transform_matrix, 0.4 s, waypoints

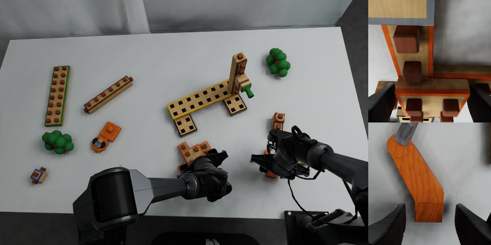R 164 -215 28, -8 2 -100, -27 -96 0, 49. L 195 23 32, 43 25 -87, -48 87 1, 72. Camera -2 -2 869, 37 8 -93, 2 -100 -8
right matrix: 0.960 -0.268 -0.080 0.164 -0.268 -0.963 0.020 -0.215 -0.082 0.002 -0.997 0.028; gripper: 0.049
left matrix: -0.761 -0.484 0.432 0.195 -0.413 0.875 0.253 0.023 -0.500 0.014 -0.866 0.032; gripper: 0.072

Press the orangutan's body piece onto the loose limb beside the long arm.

right matrix: 0.962 -0.262 -0.079 0.163 -0.261 -0.965 0.022 -0.213 -0.082 0.000 -0.997 0.016; gripper: 0.050
left gripper: 0.071
